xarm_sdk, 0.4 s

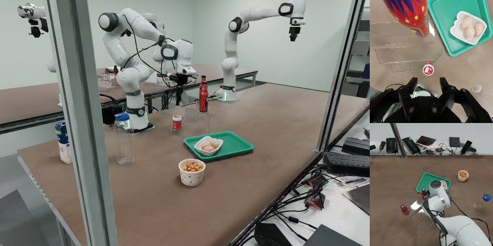R 260 135 204, -9 -9 -99, 64 -77 1, 64. Camera 1285 -834 614, -66 66 -36, 71 71 1
arm.set_servo_cartesian([260.5, 134.7, 204.4, 179.3, 7.0, 39.7])
arm.set_gripper_position(850)

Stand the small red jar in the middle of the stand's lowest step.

arm.set_servo_cartesian([259.0, 139.7, 140.3, 180.1, 7.8, 41.4])
